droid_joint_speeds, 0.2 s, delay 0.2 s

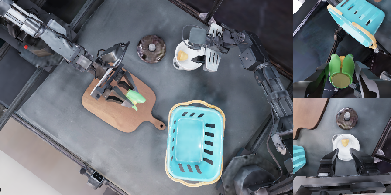R joints -43 26 -4 32 60 -81, 264 -33 95, -23 44 -87, 91 42 -3, 35. L joints 3 -12 56 5 -34 -46, 3 45 224, -1 -99 -17, 74 11 -66, 46. Camera -18 -21 912, 7 5 -100, 57 -82 0

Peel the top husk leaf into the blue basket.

[0.05, -0.27, 0.23, 0.05, -0.08, 0.07, 0.61, 0.03, 0.03, 0.01, 0.05, -0.04, -0.67, 0.45]
